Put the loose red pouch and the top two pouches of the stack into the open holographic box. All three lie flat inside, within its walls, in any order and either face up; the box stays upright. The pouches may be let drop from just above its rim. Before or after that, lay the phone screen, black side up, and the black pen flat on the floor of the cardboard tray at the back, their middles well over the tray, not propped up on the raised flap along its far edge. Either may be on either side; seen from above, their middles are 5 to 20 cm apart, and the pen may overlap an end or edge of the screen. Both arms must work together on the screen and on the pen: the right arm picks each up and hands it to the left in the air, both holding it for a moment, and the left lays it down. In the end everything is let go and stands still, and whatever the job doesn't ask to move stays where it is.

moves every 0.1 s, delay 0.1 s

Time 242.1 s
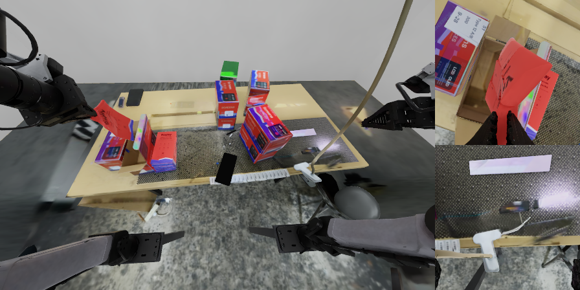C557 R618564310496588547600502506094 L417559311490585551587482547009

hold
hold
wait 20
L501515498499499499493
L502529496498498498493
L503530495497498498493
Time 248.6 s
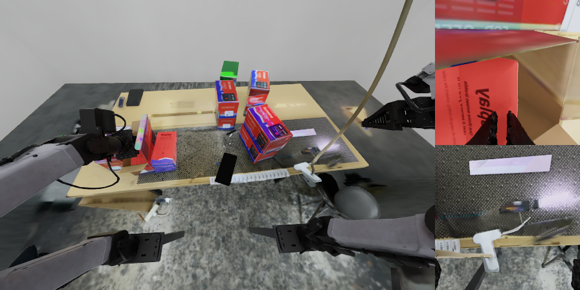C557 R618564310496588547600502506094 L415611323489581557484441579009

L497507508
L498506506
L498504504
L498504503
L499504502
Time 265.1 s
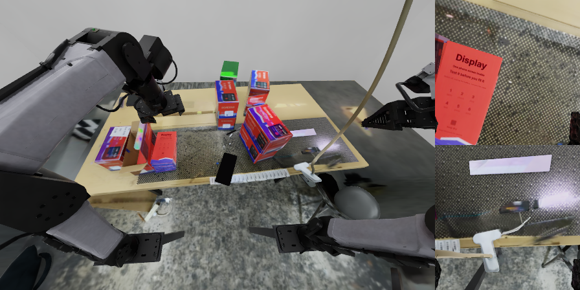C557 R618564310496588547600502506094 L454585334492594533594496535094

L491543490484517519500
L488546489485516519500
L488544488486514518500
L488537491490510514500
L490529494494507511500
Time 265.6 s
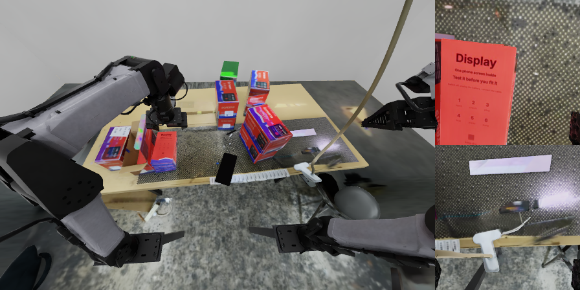C557 R618564310496588547600502506094 L452599332482596520598515516094

L490524495496504509500
L490521495497503507500
L490517496498502506500
L490515495498501506500
L491510495498501506500
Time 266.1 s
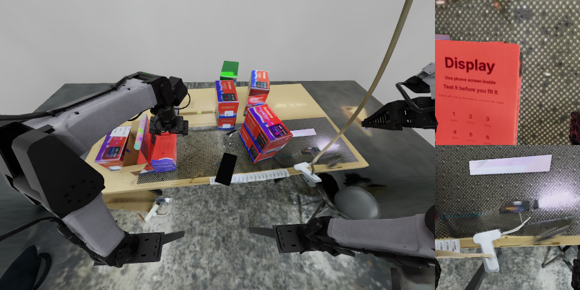C557 R618564310496588547600502506094 L451608332479596518597520510094

L495504495498500504500
L499500494498500501500
L498500493
L498500493
L498500493
L498500493
L498500493
L498500493
L498500493
L498500493
L498500493
L498500493
L498500494
L498500495
L498500495
L497500495
L498500495
L498500495
L498500495
L497500495
L497500495
L497500495
L490508497498500503500
L483515498498501504500
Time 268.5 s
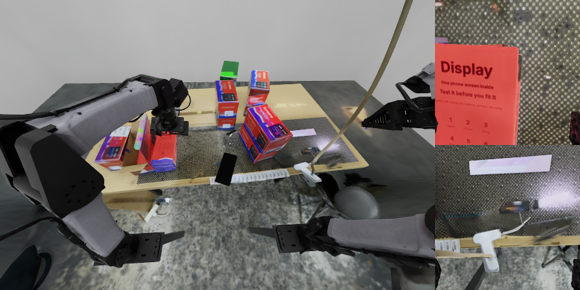C557 R618564310496588547600502506094 L451609332479596518598520510094

L484515499499501504500
L483512504502501503500
L485507510504501502500
L485506510505501502500
L486502510505501502500
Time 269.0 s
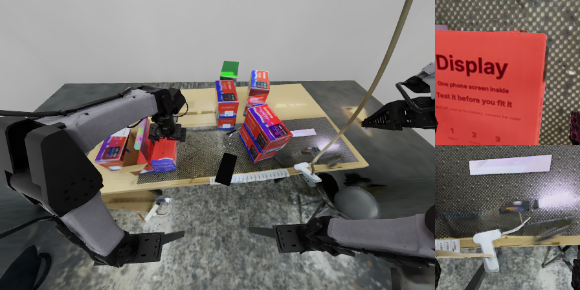C557 R618564310496588547600502506094 L446616330476596512597523508094

L487501508505501502500
L489498507505501502500
L489499506505501502500
L490501506504500502500
L491504505503500502500
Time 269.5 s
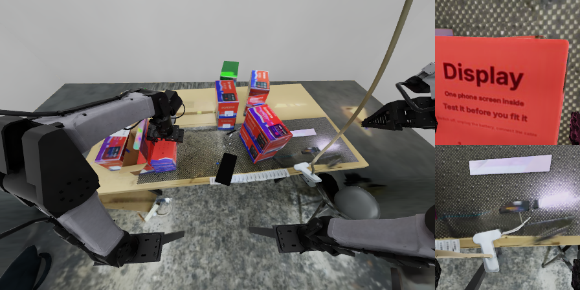C557 R618564310496588547600502506094 L443618330476596514597523508094

L492506505503500502500
L492505505503500502500
L492504505
L493504505
L493504505
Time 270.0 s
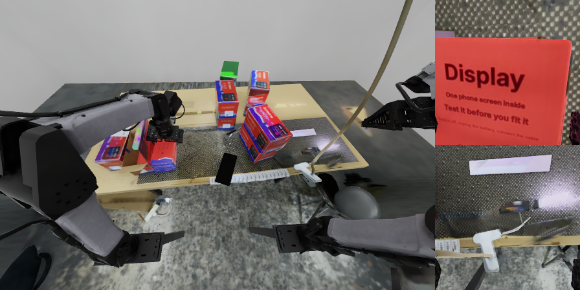C557 R618564310496588547600502506094 L443619330475596515597524507094

L494503504
L496501504
L497501504
L497501504
L497501504
L497501504
L497500504
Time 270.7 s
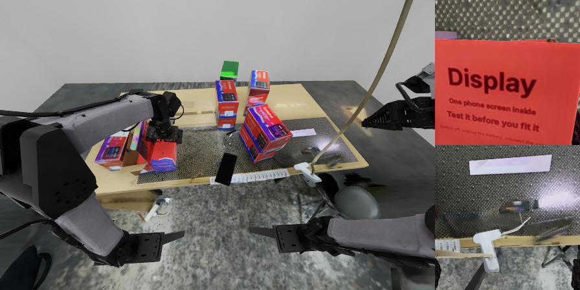C557 R618564310496588547600502506094 L442620330475596515597524508094

L497500504
L498500503
L498499502
L498500502
L498500502
L498500502
L498500501
L498500501
L498499501
L498499501
L498499501
L501499502501500499500
L503498502501500498500
L506497502501500496500
L508496502501500495500
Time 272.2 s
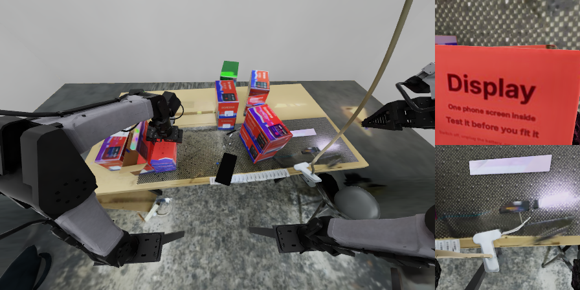C557 R618564310496588547600502506094 L442620331475596516597524508094

L510496502501500493500
L510495502501500492500
L510494502501500491500
L510493503502500490500
L511491503502500490500
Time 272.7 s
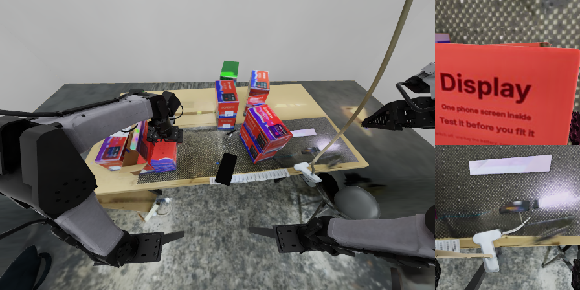C557 R618564310496588547600502506094 L443620331478596515598521508094

L512490503503500490500
L512489503503500489500
L512488503503501489500
L512488503503501489500
L512488502503501489500
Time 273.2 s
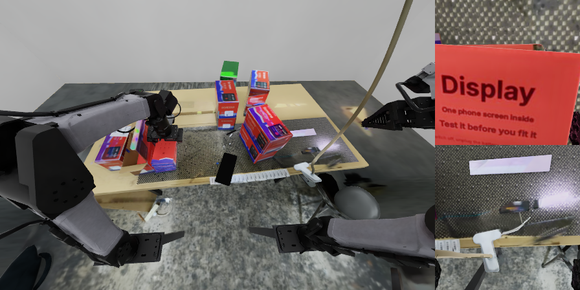C557 R618564310496588547600502506094 L444620331485598515599514509094

L513488502503501489500
L513488502504501489500
L512489501503501491500
L510490501503501492500
L509491501502501494500
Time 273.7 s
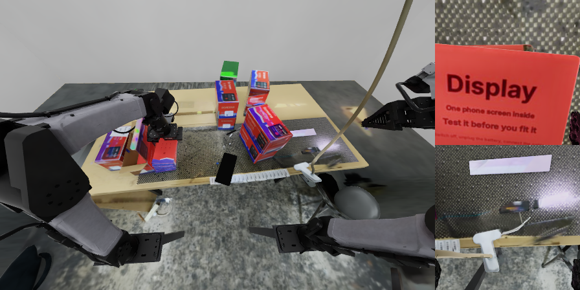C557 R618564310496588547600502506094 L445619331492598516599506510094

L508491501502501494500
L508491501502501495500
L508491501502501495500
L508491501503501495500
L508491501503501495500
L508491501503501495500
L508491501502501495500
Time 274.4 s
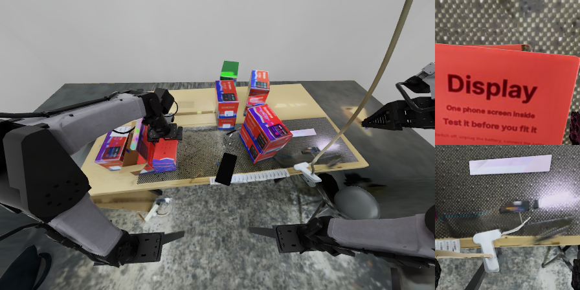C557 R618564310496588547600502506094 L445619331493598516599505510094

L508491501502501495500
L507492501502501496500
L506493501502501497500
L505493501502501497500
L505493502502501497500
L505493501502501497500
L505493501502501497500
L505493501502501497500
L505493501502501497500
L505493501502501497500
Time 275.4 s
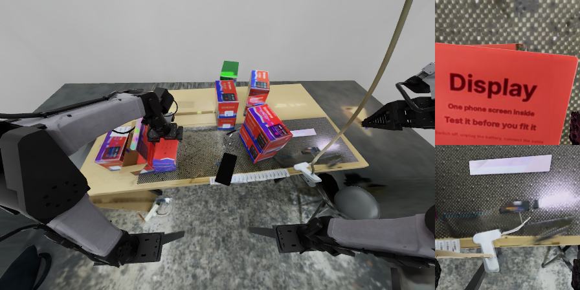C557 R618564310496588547600502506094 L446618331495598517599503510094

L504494501
L503497501
hold
hold
hold
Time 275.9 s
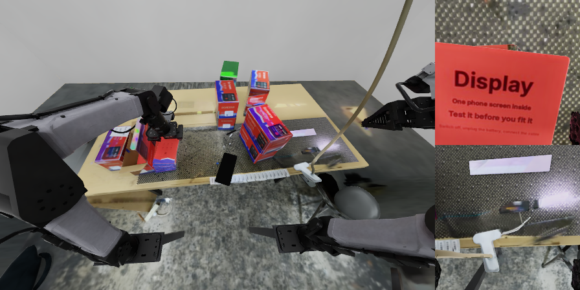C557 R618564310496588547600502506094 L447617332498598519600501509094

L500501500499500500466
L500501500499500500466
L500501500500500501477
L500501500500500501478
L499501500500499501478
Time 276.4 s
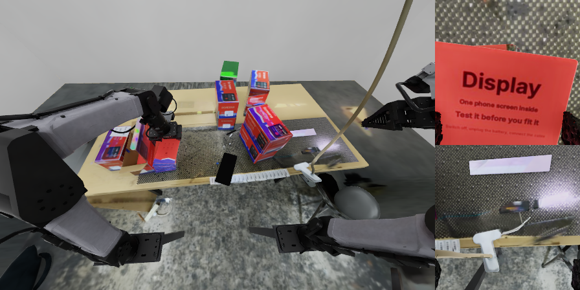C557 R618564310496588547600502506094 L447617332498598519600500509083

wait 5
L501492500
L503483500
L505471499
L508462498
L510460493
L511462487496499501490
L508469485495499502490
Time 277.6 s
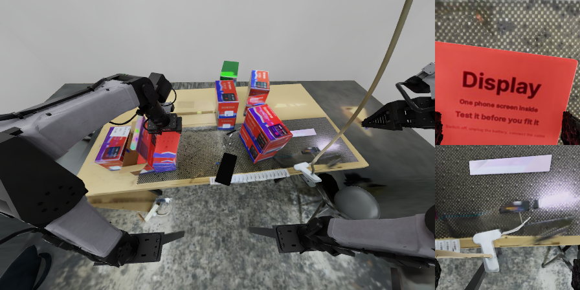C557 R618564310496588547600502506094 L450606334500597523600498508082

L505476485495499502490
L501489486494498502490
L499496488494498502490
L499499491495498502490
L500499494496499502490
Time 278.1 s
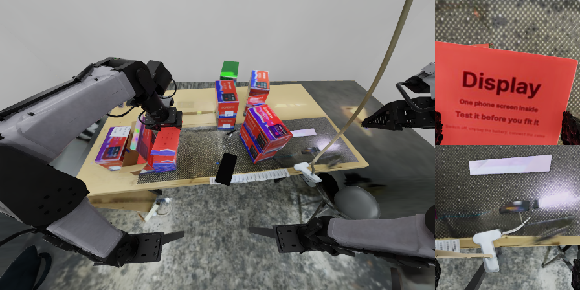C557 R618564310496588547600502506094 L452598332500598522600498508082

L500499496497499502490
L501499497
L501500497498499502490
L501500497
L500500497498499501490
L500500497
L500500497498499502490
L500500497498499502490
L500500497498499502490
L500500497
L500500497498499502490
L500500497
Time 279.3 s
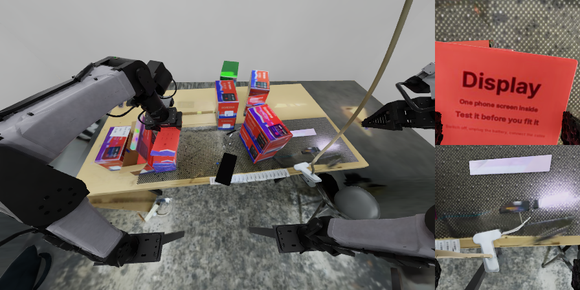C557 R618564310496588547600502506094 L452598331499598521600499508082

L499500498
L499500498
L499484500503498500490
L500467501507497499490
L500445504514496498490
L500427504519496497490
L490420500521495496490
L480421497521495496490
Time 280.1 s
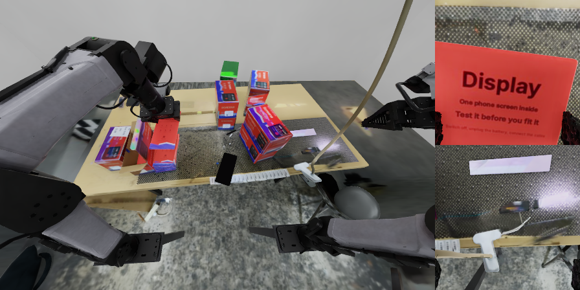C557 R618564310496588547600502506094 L454584334502594534599494510082

L466446493514496497490
L456467492509496498490
L452482492504498498490
L469493494
L474498494500505498490
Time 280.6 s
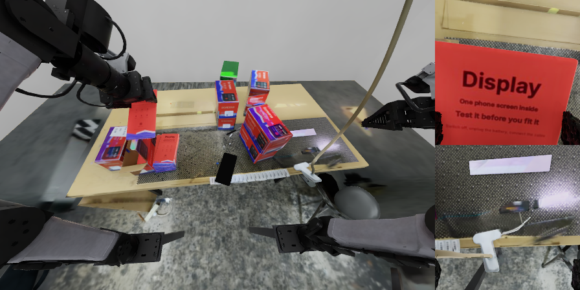C557 R618564310496588547600502506094 L439565332502587550598488518082

L472501492499506498490
L465501489500506497490
L471497492501505498490
L474497491501506497490
L474498492501507497490
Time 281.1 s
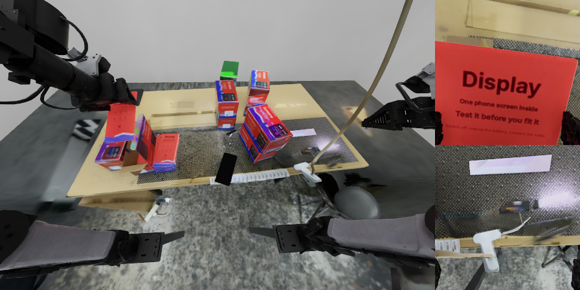C557 R618564310496588547600502506094 L424565329503587549597486519082

L467500490500507496490
L473501491500505497490
L479509492498507494490
L483518493495508490490
L480525493493508488490
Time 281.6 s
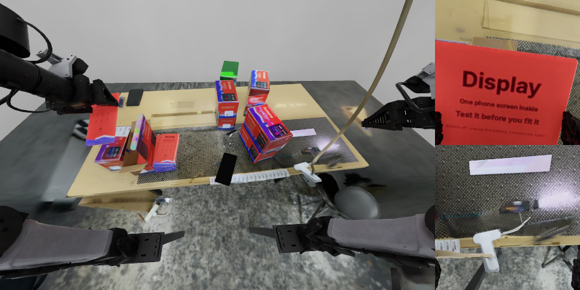C557 R618564310496588547600502506094 L411566326507587549597482518082

L485538496490507485490
L498551502486508483490
L507550504486508483490
L512549505487506482490
L513547503488503482490
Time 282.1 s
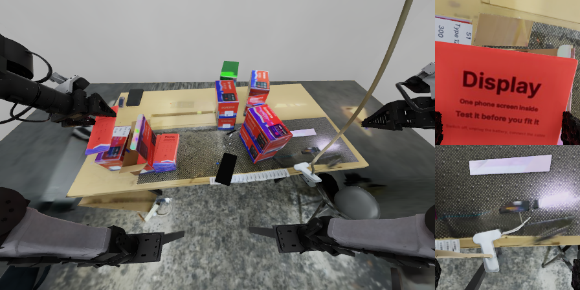C557 R618564310496588547600502506094 L405576324519590540594472518082

L512547502489501483490
L509535504492500487490
L509530507495498488490
L510525509497497489490
L511526508497495489490
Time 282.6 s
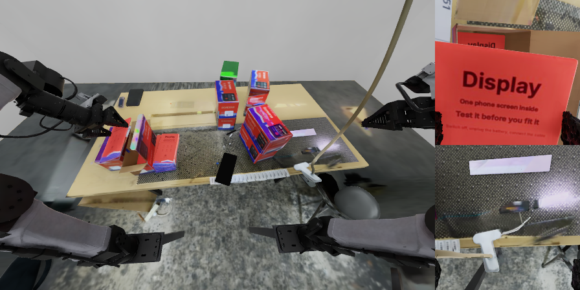C557 R618564310496588547600502506094 L409591323533590527590461521082

L511524509497495489490
L510520509498496490490
L510517509498496491490
L510516508498497491490
L509515507498498492490
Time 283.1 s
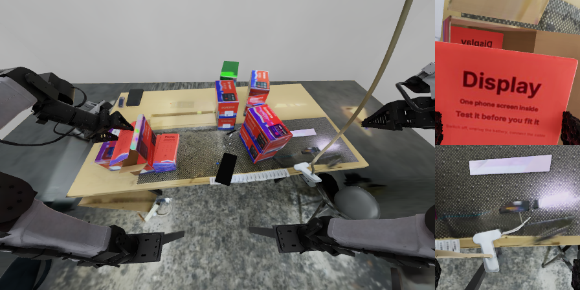C557 R618564310496588547600502506094 L410596324537589527586456527082

L506510506499499495490
L502506505499500498490
L502505504
L503505504
L503505504
L503505504
L503505504
L503505504
L502505504
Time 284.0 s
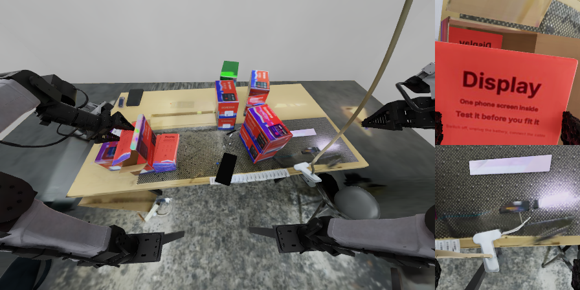C557 R618564310496588547600502506094 L411598324538588527585455528082

L501504503
L501501503
L501498502
L501498502
L501498502
L501498502
L501498502
L501498502
L501498502
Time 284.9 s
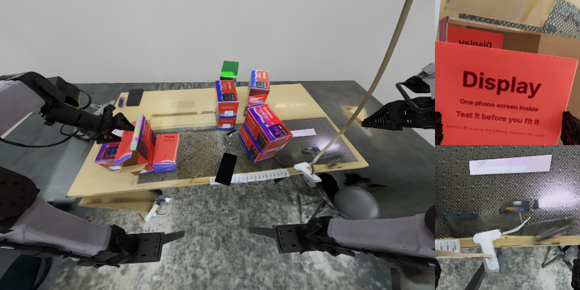C557 R618564310496588547600502506094 L411599325538589526585455529082

hold
hold
hold
hold
L502505502
L503507503
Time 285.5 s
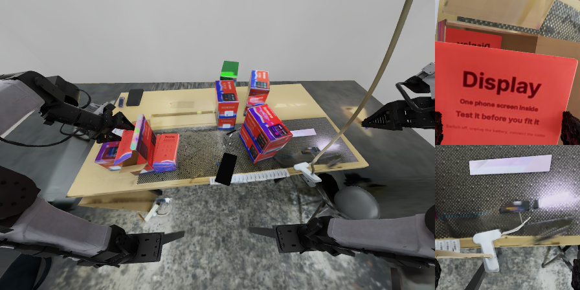C557 R618564310496588547600502506094 L411599325539588526584454529082

L504510504
L504509503
L503511502
L503514500
L504516500
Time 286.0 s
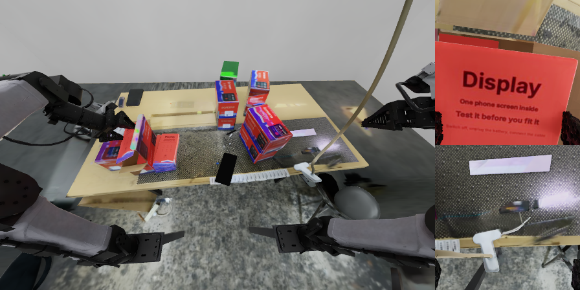C557 R618564310496588547600502506094 L412599327539588528584454528082

L505516500
L503513500
L502511499
L501509498
L501509497
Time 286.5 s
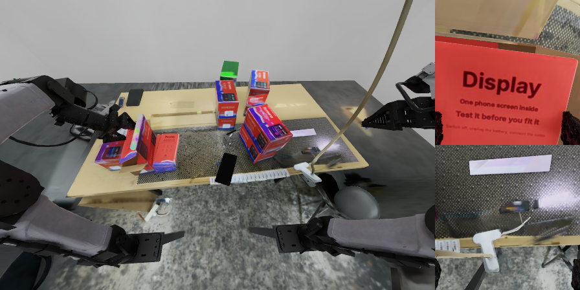C557 R618564310496588547600502506094 L413602328539588528584454528082

L501508497
L501508497
L501508496
L501508496
L501508497
L501508496
L501508496
L501508496
L501508496
L501508496
L501506497
L500503499
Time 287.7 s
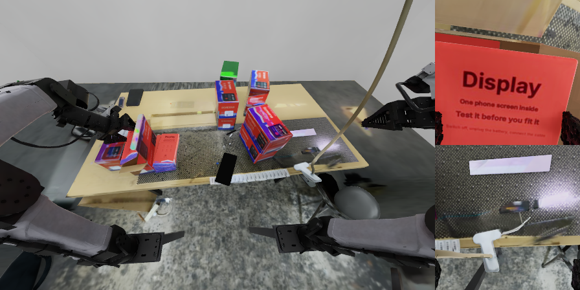C557 R618564310496588547600502506094 L413603328539588527584454528082

hold
hold
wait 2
L500501499500500500514
L500501499500500500513
L500500500500500500511
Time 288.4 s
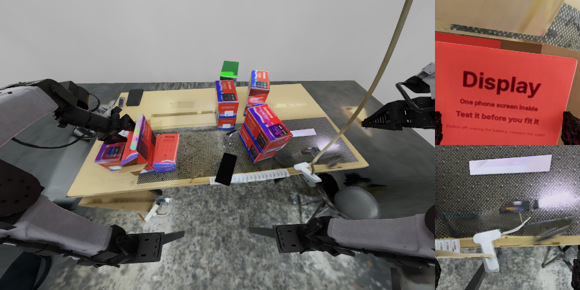C557 R618564310496588547600502506094 L413604328540588526584454529088

hold
hold
hold
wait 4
L493484499502503503500
L487469498504505505500
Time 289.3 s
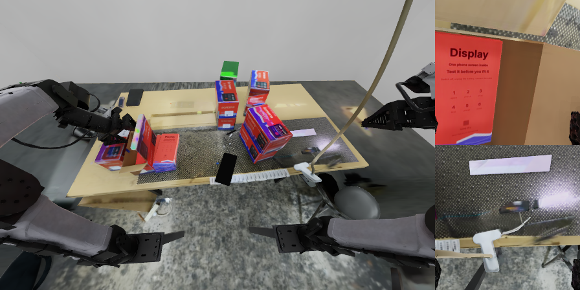C557 R618564310496588547600502506094 L413604328540588526584454529093

L483449498508507512500
L482439493508509517500
L491442489507506522500
L500445486507504525500
L517458486504503523500
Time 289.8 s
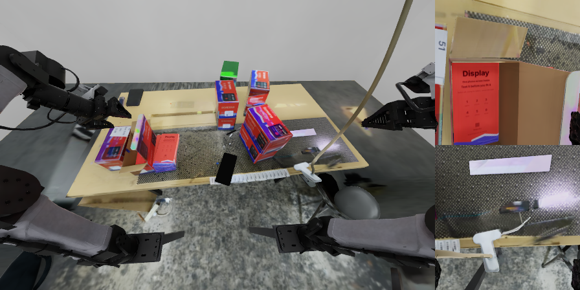C557 R618564310496588547600502506094 L409587332531588536590461518093

L529464488504502520500
L532469492504499518500
L517478492503496513500
L515482494503495511500
L518483495504495510500
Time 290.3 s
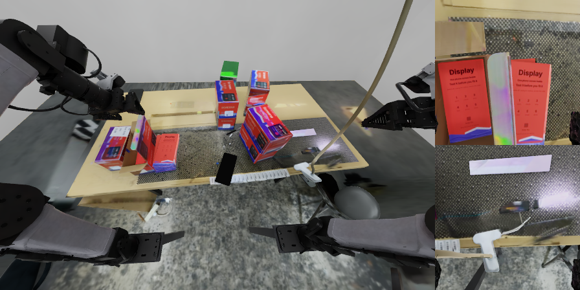C557 R618564310496588547600502506094 L424579331516592536598480508093

L526483497505495510500
L523482497505496508500
L521482499506496508500
L520482501506495508500
L526483503506495509500
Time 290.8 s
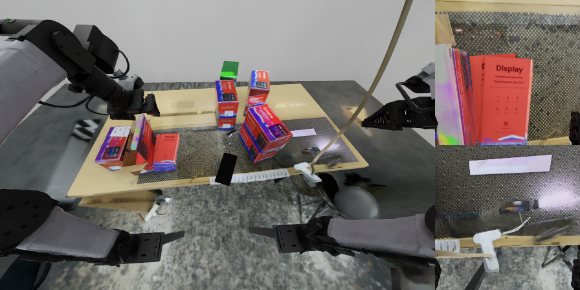C557 R618564310496588547600502506094 L438579331510593534599486507093

L521485503506496508500
L518499503502496508500
L516513503498496509500
L521519504496497509500
L516513503498498508500
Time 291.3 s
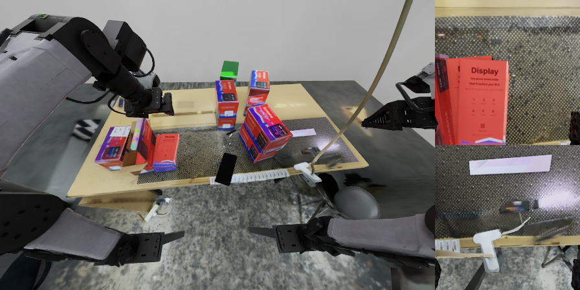C557 R618564310496588547600502506094 L451579331506593536600491505093

L505517501497498507500
L495524499496498506500
L493536498493500507500
L493532500494500506500
L490531503496501505500
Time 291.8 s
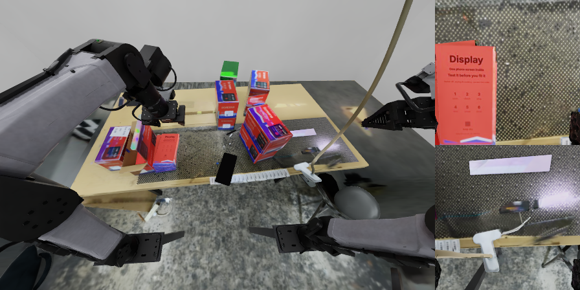C557 R618564310496588547600502506094 L457590329503597525600496503093

L487531503497501504500
L485533501497502504500
L485528503498503503500
L488516506501502502500
L487511506502502502500
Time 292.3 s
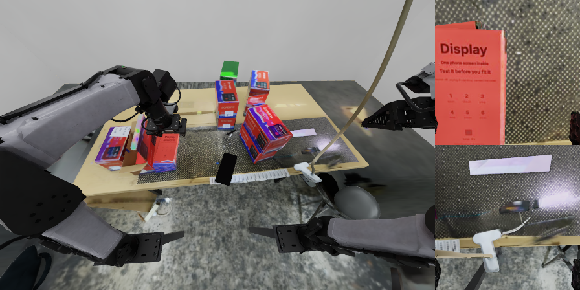C557 R618564310496588547600502506094 L455603327500599517600499502093

L486510505503502502500
L484510503502502502500
L484507503503502502500
L486501504504502501500
L487499503504502501500
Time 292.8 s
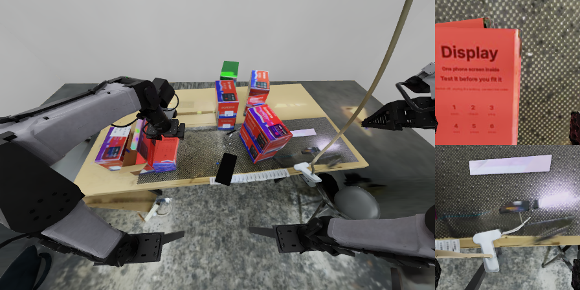C557 R618564310496588547600502506094 L452609327500599515600500502093

L488497503504501501500
L487496502504501501500
L488495502505501501500
L490493502505501501500
L492489502505501501500
